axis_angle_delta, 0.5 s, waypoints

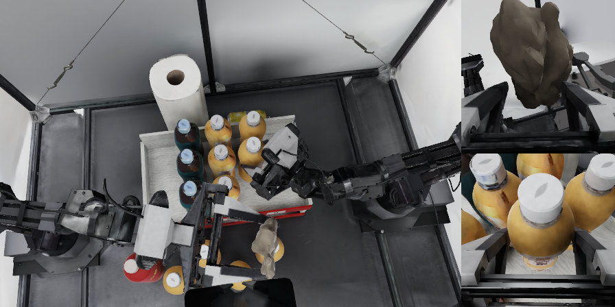R 93 -78 279, 59 56 -58, 69 -72 0, 65. L -141 -52 562, -27 -96 3, -96 26 -10, 58. Camera -180 -4 1062, 34 -2 -94, -12 -99 -2

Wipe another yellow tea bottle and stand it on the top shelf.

right position: 0.6 -0.4 -2.5; rotation: -0.70 -0.30 -0.65 1.4; gripper: 2.4
left position: 0.1 -0.4 -0.4; rotation: 0.75 -0.66 -0.03 0.7; gripper: 1.7
